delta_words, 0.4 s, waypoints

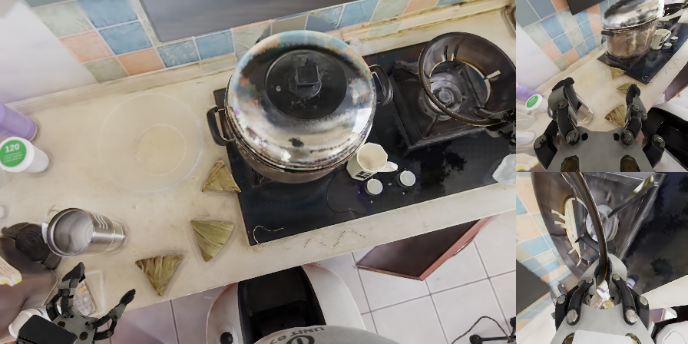R 553 726 303, -29 75 60, 31 66 -68, 6. L -263 602 -48, 42 18 89, 86 22 -46, 85. Camera 863, 0 97 23, 100 0 0

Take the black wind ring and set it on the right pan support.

R right 5 down 17 away 2 cw 2 tipright 1 close 6 L left 46 down 31 near 38 tipnear 2 ccw 17 tipright 4 open 1
